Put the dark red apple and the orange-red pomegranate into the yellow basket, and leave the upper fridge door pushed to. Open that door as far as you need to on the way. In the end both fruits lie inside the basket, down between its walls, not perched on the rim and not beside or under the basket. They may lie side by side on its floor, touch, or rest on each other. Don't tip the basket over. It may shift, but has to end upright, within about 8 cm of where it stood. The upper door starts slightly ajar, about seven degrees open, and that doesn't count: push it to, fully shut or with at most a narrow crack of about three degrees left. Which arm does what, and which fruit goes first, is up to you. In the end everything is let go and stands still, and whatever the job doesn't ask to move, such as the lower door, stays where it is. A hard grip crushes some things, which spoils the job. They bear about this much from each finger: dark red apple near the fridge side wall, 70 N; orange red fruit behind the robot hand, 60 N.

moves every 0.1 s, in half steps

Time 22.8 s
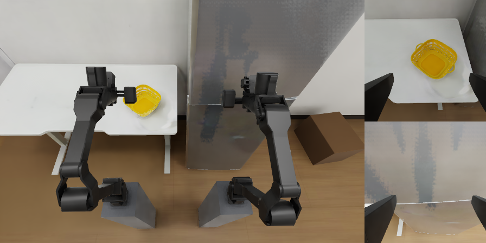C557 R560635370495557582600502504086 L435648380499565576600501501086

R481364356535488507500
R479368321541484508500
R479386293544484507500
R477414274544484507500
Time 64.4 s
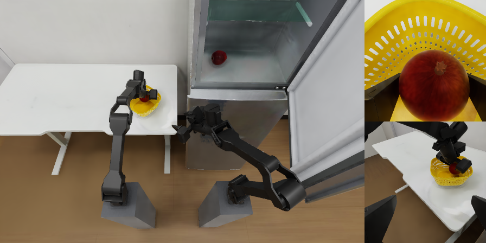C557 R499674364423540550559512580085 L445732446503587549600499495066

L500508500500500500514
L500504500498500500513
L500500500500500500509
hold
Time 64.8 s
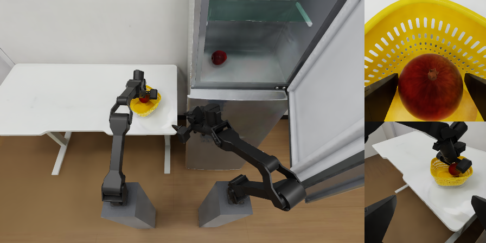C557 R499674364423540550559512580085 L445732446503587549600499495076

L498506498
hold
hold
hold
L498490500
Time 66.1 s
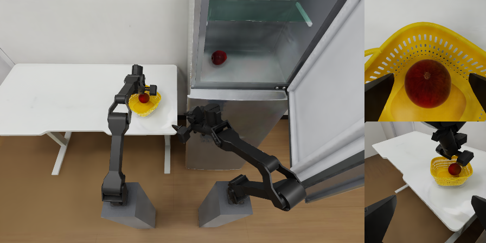C557 R499674364423540550559512580085 L445722446503587550600499495085

L500478498
L500476500502500500500
L498472500
L498470500504500501500
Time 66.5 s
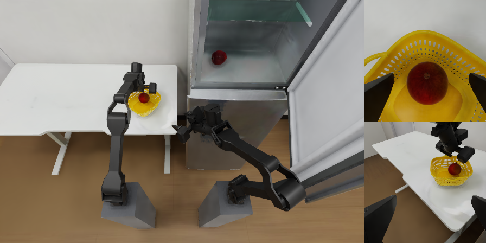C557 R499674364423540550559512580085 L445717446503586551600499495085

L500466500
L498468500504500501500
L500476500
L502490500
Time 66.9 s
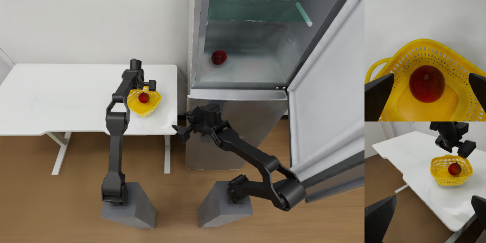C557 R499674364423540550559512580085 L445711446503585553600500495085

hold
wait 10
L502496498500500498500
L505492497503496494500
L513482494505494491500
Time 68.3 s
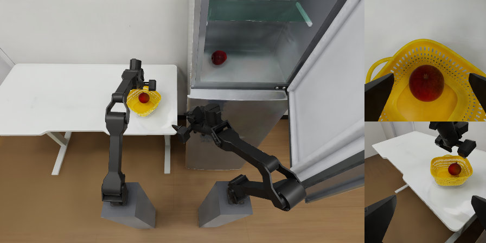C557 R499674364423540550559512580085 L445710445504584554600498496085

L520474491506490487500
L528464488507488483500
L535456481510486477500
L540450476510486473500
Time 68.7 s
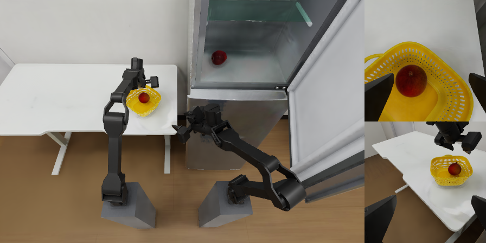C557 R499674364423540550559512580085 L451703443509580559599485505085

L543444470511484469500
L546444462511482465500
L548442453512482463500
L549442443510484459500
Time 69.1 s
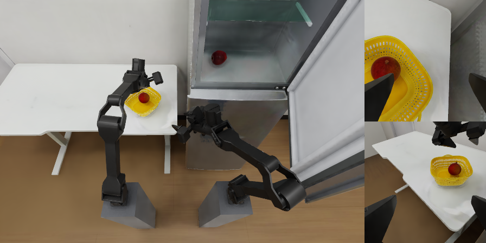C557 R499674364423540550559512580085 L460691435519572567591462515085

L548442434509484455500
L550446427507484453500
L547450418505484452500
L546454410504488450500
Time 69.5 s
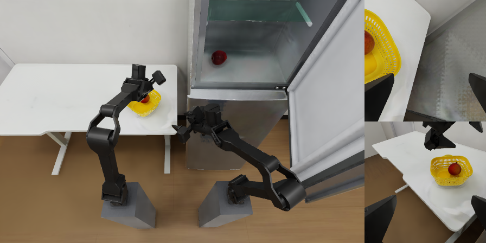C557 R499674364423540550559512580085 L470680420532560573572435523085

L541458405504490448500
L537466400502492448500
L534474396498492447500
L530480395496494449500
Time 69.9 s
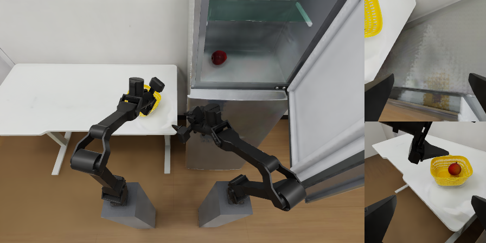C557 R499674364423540550559512580085 L477673400545546576543414527085

L526488395495498451500
L522496396495500453500
L517500399493502454500
L514506407490502456500
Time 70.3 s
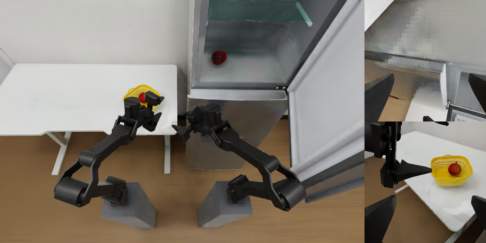C557 R499674364423540550559512580085 L481671382556534576517406530085

L511512411490504460500
L508514418491506464500
L507516426491506468500
L504516436492504473500
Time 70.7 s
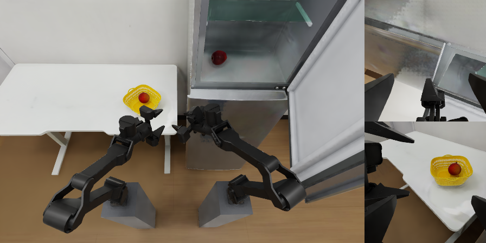C557 R499674364423540550559512580085 L483674364566522572491407536085

L504516446493506477500
L502514460495504481500
L501510470496504487500
L501506482497502491500
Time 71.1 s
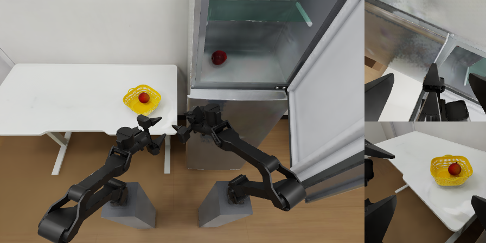C557 R499674364423540550559512580085 L483676356570516570482410540085

L501502492
hold
hold
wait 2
R506492511502504500500
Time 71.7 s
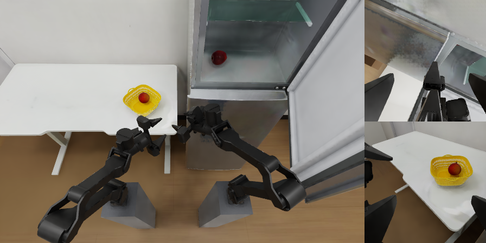C557 R499674365423540550559512580085 L484676356570516569481410540085

R524476544504512499500
R552452585507522497500
R580436613509530493500
R605426625509536491500
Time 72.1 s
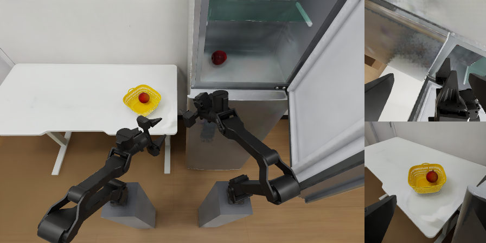C557 R511664382434539564571506570085 L484676356570516569481410540085

R618426619509536491500
R620432603507534493500
R606446577505526493500
R568464543505516497500
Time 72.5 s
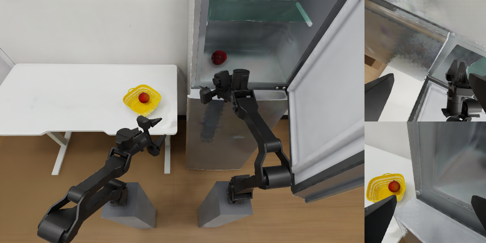C557 R533652401451538578584499554085 L484676356570516569481410540085

R528486516502506498500
R503498505
hold
hold
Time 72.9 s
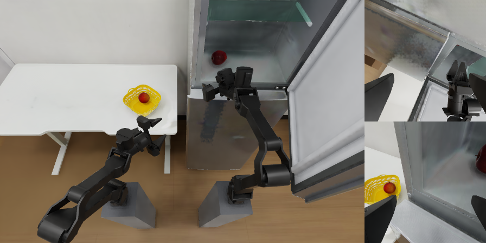C557 R535651402452538579585499553085 L483676356570516569481410540085

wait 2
R503498507
R512490526498504500500
R526480553498508500500
R541472575496512499500
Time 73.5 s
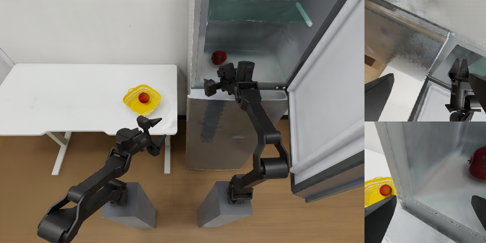C557 R538648410454539580586499550085 L483676356570516569481410540085

R551474589496512497500
R557478592496512497500
R558484586496512499500
R556492573496512499500
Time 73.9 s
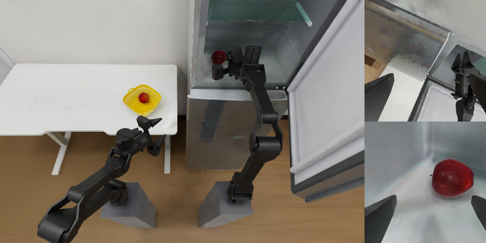C557 R549645427461542582590500543085 L483676356570516569481410540085

R548494556496508499500
R529500535498506500500
R512500514
R501502504
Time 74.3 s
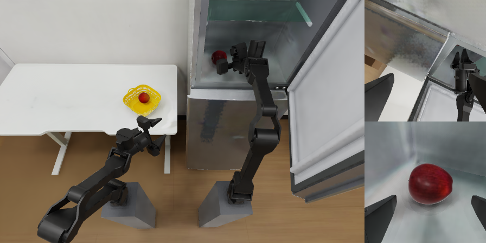C557 R554645433465543583592500539085 L483676356570516569481410540085

hold
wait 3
R497506510500498500500
R493508521
R490514525
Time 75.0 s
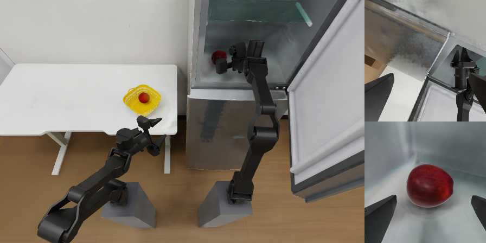C557 R554647436464543583592500540085 L483676356570516569481410540085

R488514525500498500500
R495510519
R491508519500496500500
R490508523
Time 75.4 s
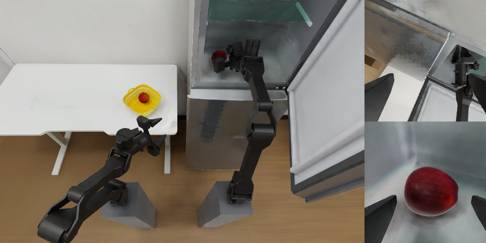C557 R552649440463543582591500541085 L484676356570516569481410540085

R488512525
R489512523500498500500
R489510521
R491508519500498500500
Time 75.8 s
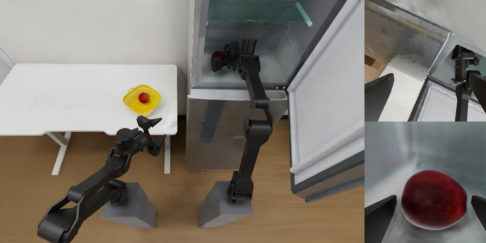C557 R549651444461543582590500543085 L484676356570516569481410540085

R494508515
R496508514
R495506509
R495502505500498500494
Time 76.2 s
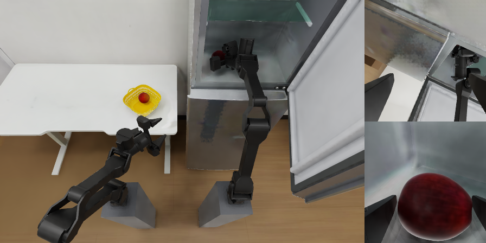C557 R549652446461543581590500543085 L484676356570516569481410540085

R500502502500498500494
R502500500500500500488
R502500500500500500488
R502502500500500500488
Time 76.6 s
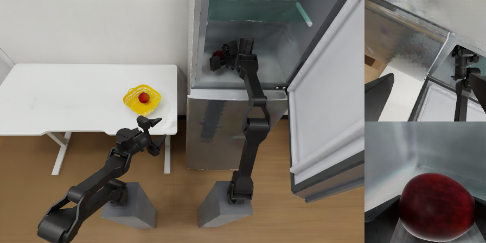C557 R548652447460543581590500544071 L484676356570516569481410540085

R502500500500500500488
R500500500500500500488
R498500500500500500488
R500500500500500500494
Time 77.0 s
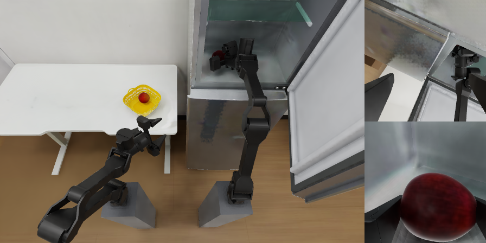C557 R548652447460543581590500544068 L484676356570516569481410540085

R500500500500500500494
R501490496502500502494
R499476492504502503504
R500468490506502503500
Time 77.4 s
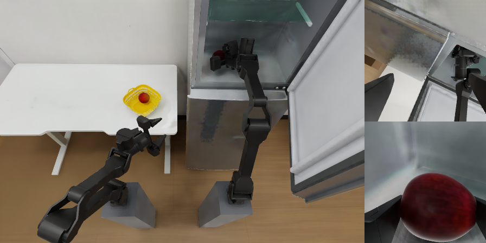C557 R548651446461542582590500543069 L484676356570516569481410540085

R501466490508502503500
R502466488508502503500
R499480492
R501490496
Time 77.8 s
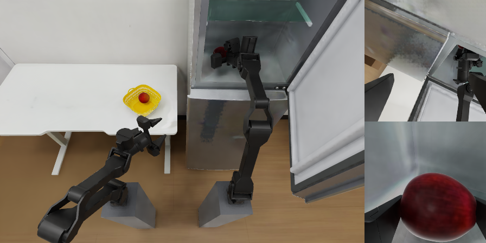C557 R548646444461538584591500542069 L484676356570516569481410540085

hold
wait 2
R499494494
R490482474504498499500
R481470449506496499500
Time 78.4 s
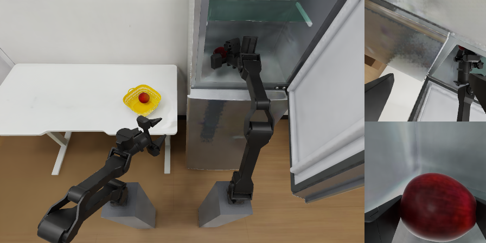C557 R548644441460538584590500543069 L484676356570516569481410540085

R477460422509494497500
R474456401511494496500
R473462385511494496500
R472470376512494498500
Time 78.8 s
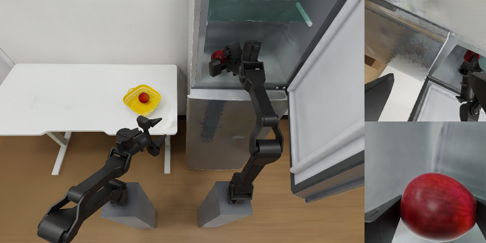C557 R542635421457532584588494547069 L484676356570516569481410540085

R475486373512494498500
R478498377511494496500
R484508390511494496500
R488512407509494497500
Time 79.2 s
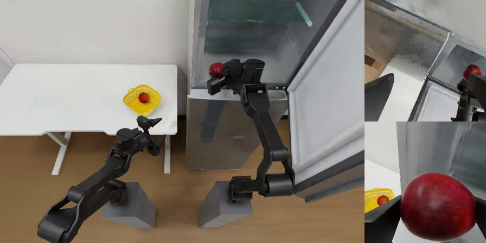C557 R538633397454527585586488550069 L484676356570516569481410540085

R492514430506496499500
R494510457
R496506483
R499500496
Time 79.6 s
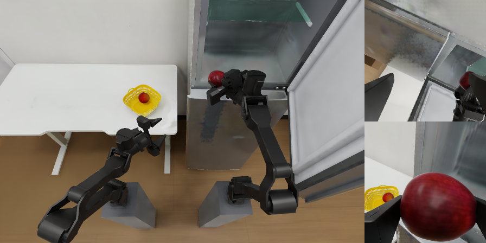C557 R536635390453525585585487551069 L484676356570516569481410540085

hold
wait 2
R480518501498494502500
R426572497489480504500
R360640479476464509500
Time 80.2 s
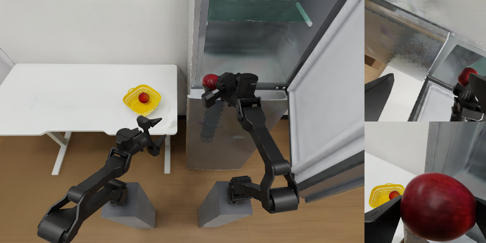C557 R527643389445528579580491559069 L484676356570516569481410540085

R321684443468452511500
R325690403464450509500
R361660388469456503500
R416606412480472501500
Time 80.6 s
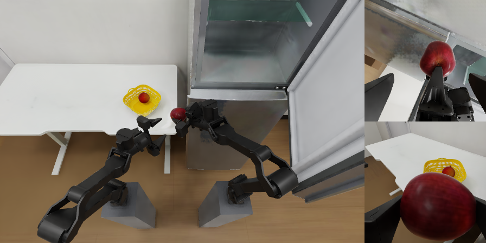C557 R496677370424539551559510580069 L484676356570516569481410540085

R469544461492490501500
R495508493
hold
hold
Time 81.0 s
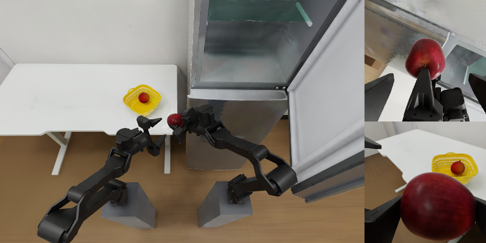C557 R494680367422540549557511581069 L484676356570516569481410540085

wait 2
L507504509
L516508517500504500500
L521508521
L519508523500504500500
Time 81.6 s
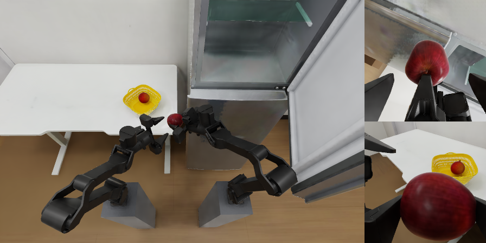C557 R494680367422540549557511581069 L486678359572516568482410540085

L519508521
L517508519500504500500
L520506517
L522506517500504500500
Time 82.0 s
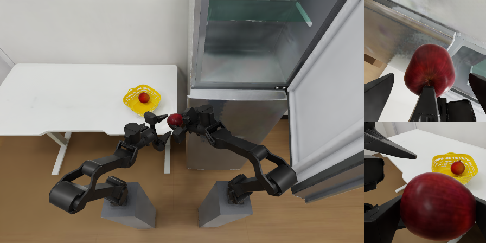C557 R494680367422540549557511581069 L490679363573516566483410541085

L523504520
L523502520500504500500
L522504517
L520504515500504500500
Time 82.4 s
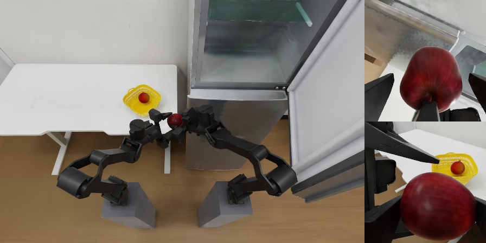C557 R494680367422540549557511581069 L495680366575516564484410541085

L515504510
L511502508
L509502507500502500500
L505500507500502500494
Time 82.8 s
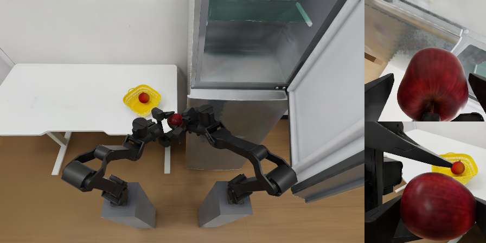C557 R494680367422540549557511581069 L497680368576516563484410542084

L502500502500502500494
L500500500500500500488
L500502500500500500488
L500500500500500500488
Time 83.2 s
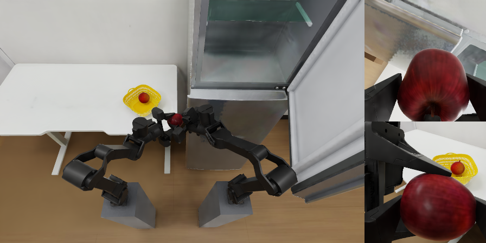C557 R494680367422540549557511581069 L497681368576516563484410542067

L500500500500500500488
L500500500500500500494
L500500500500500500488
L500498500500500500494
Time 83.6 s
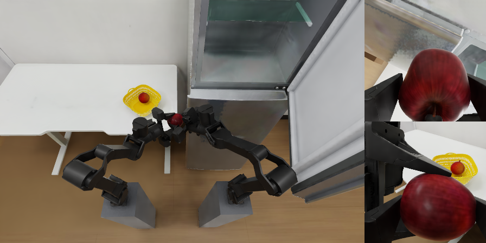C557 R494680368422540549557512581069 L497681368576516563485411542065

L500500502500500500494
R500502500500500500518 L500498500500500500494
R500502500500500500518 L500500500500500500504
R500502498500498500512
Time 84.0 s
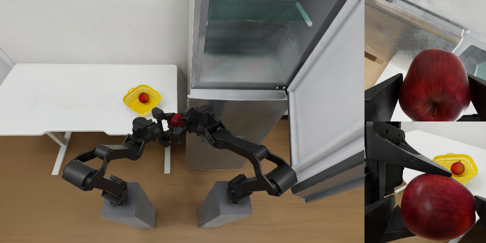C557 R494680367422539549557512581088 L497681368576517563485411542065

hold
hold
hold
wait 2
R507492495498502500500 L493490505500498500500
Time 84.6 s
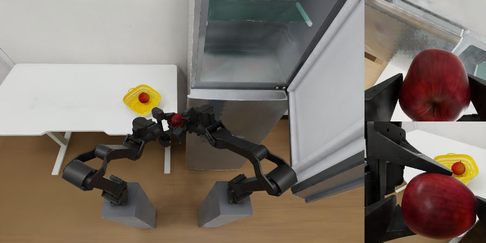C557 R494680367422539548556511582086 L497681368576516563484411542065

R513484492 L487482508500494500500
R516476490500502500500 L482476511500494500500
R518476489502502500500 L482478509500494500500
R518478489500504500500 L482478511500494500500
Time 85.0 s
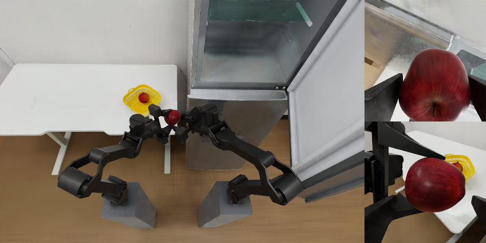C557 R497676365423540550558512581086 L493677370573517566483411542065

R516478490 L487480508500496500500
R509488495 L491486507
R502494498 L498496502
hold
